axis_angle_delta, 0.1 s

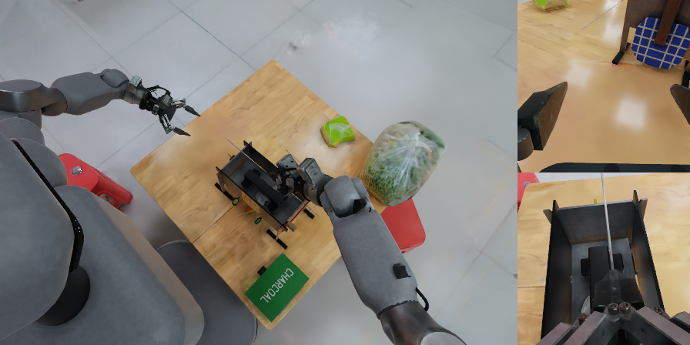R 434 57 241, -6 70 -71, 100 8 -1, 2. L 403 412 123, 42 -82 -38, -88 -48 5, 87. Camera 171 -177 1111, 26 28 -93, 73 -68 0

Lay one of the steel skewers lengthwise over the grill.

right position: -0.3 0.4 -1.4; rotation: 0.77 -0.63 0.10 0.3; gripper: 0.0
left position: 0.0 0.0 0.0; gripper: 8.8
